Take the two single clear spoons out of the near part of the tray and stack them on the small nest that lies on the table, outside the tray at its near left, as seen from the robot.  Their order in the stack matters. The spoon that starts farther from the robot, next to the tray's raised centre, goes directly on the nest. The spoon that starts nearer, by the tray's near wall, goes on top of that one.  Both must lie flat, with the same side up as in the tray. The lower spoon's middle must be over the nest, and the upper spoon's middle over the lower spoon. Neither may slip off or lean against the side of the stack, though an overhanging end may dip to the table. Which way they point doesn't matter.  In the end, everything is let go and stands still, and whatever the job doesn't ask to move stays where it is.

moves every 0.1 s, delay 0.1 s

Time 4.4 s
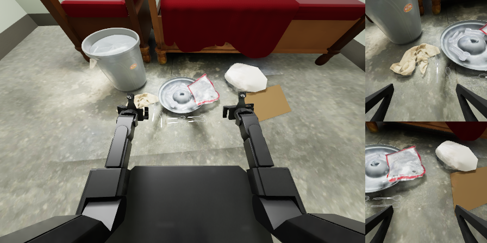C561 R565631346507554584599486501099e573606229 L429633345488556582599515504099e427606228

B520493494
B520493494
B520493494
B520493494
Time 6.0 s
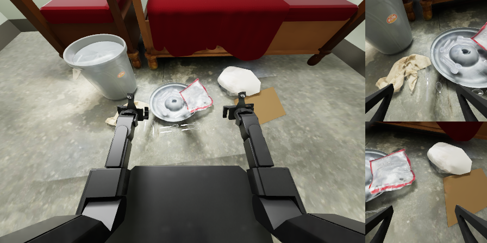C561 R565631346507554584599486501099e573606229 L429633345488556582599515504099e427606228

B520493494
B520493494
B521493494
B521493494
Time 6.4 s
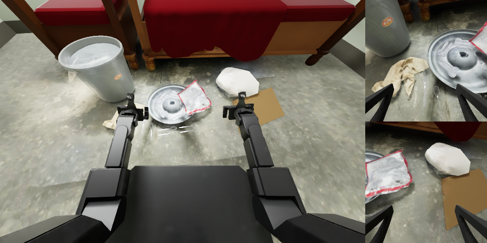C561 R565631346507554584599486501099e573606229 L429633345488556582599515504099e427606228

B521493494
B520493494
B520493494
B520493494
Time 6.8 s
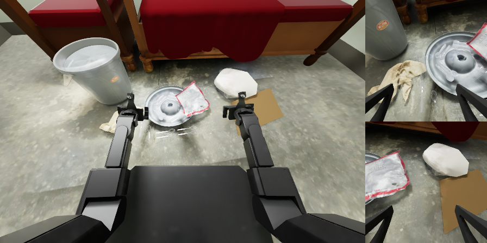C561 R565631346507554584599486501099e573606229 L429633345488556582599515504099e427606228

B520493494
B520493494
B520493494
B520493494
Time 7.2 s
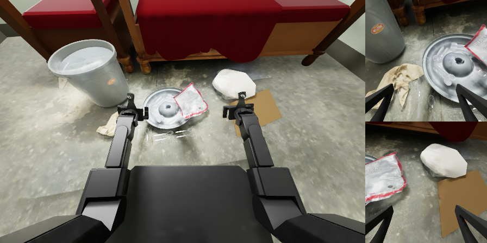C561 R565631346507554584599486501099e573606229 L429633345488556582599515504099e427606228

B520493494
B520493494
B520493494
B520493494
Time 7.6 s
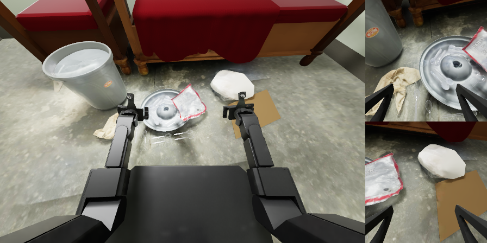C561 R565631346507554584599486501099e573606229 L429633345488556582599515504099e427606228

B520493494
B520494494
B521494494
B521494494
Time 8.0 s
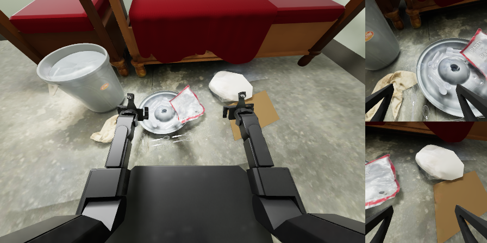C561 R565631346507554584599486501099e573606229 L429633345488556582599515504099e427606228

B521493494
B520493494
B520493494
B520493494
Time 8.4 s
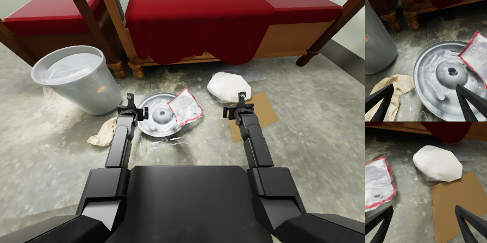C561 R565631346507554584599486501099e573606229 L429633345488556582599515504099e427606228

B520493494
B520493494
B520493494
B520493494
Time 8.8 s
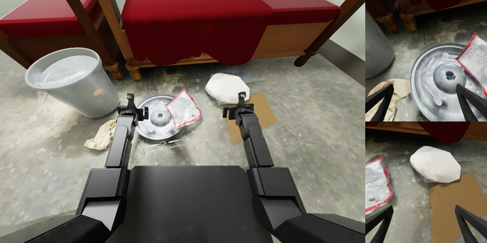C561 R565631346507554584599486501099e573606229 L429633345488556582599515504099e427606228

B520493494
B520493494
B520493494
B521493494
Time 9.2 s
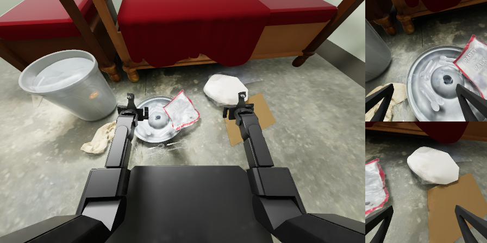C561 R565631346507554584599486501099e573606229 L429633345488556582599515504099e427606228

B521494494
B521494494
B520494494
B520493494
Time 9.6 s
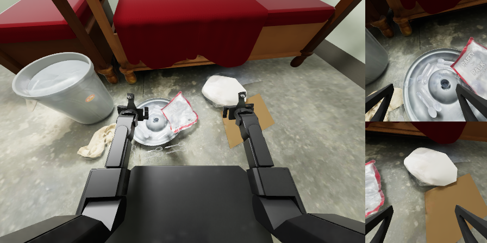C561 R565631346507554584599486501099e573606229 L429633345488556582599515504099e427606228

B520493494
B520493494
B520493494
B520493494
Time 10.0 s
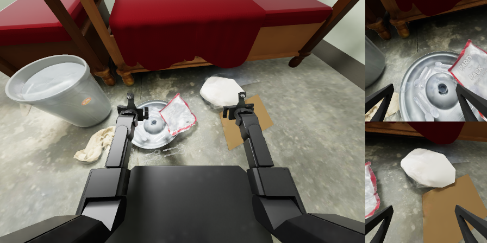C561 R565631346507554584599486501099e573606229 L429633345488556582599515504099e427606228

B520493494
B521493494
B521493494
B521494494
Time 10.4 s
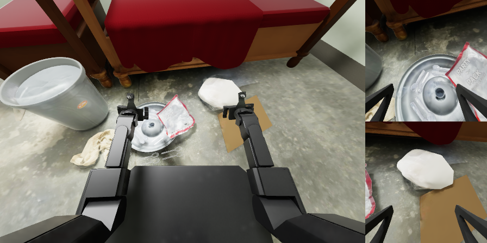C561 R565631346507554584599486501099e573606229 L429633345488556582599515504099e427606228

B521494494
B520494494
B520493494
B520493494
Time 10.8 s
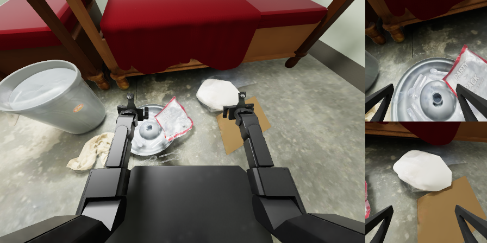C561 R565631346507554584599486501099e573606229 L429633345488556582599515504099e427606228

B520493494
B520493494
B520493494
B520493494
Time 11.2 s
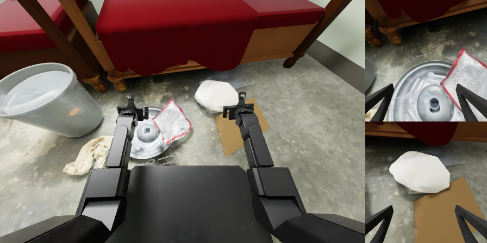C561 R565631346507554584599486501099e573606229 L429633345488556582599515504099e427606228

B521493493
B521494494
B516495495
B511496497
